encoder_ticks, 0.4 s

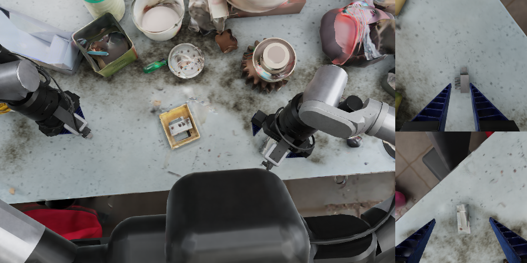R joints -51 -75 52 -123 88 -79 6, 232 -196 55, -27 22 -93, 63 78 0, 103. L joints 66 145 38 -90 146 52 -141, 324 325 58, -21 -26 -94, -79 62 1, 38. Camera 136 12 1024, 15 -1 -99, -7 -100 0
1469,1199,2644,648,3052,1144,2121,103,2798,3694,2477,1025,3712,2642,442,38

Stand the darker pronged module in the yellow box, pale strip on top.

1444,1207,2689,663,3055,1164,2112,43,2798,3694,2477,1025,3712,2642,442,37
